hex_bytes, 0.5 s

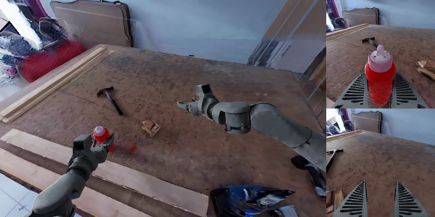R 123 495 503, -28 58 77, 94 0 34, 78. L -285 561 330, -8 50 86, 100 1 9, 70. Base. Camera 660, 0 74 68, 100 0 0

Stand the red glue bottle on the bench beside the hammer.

80080080080080080057CA9B62AA508977B97C077F800800800
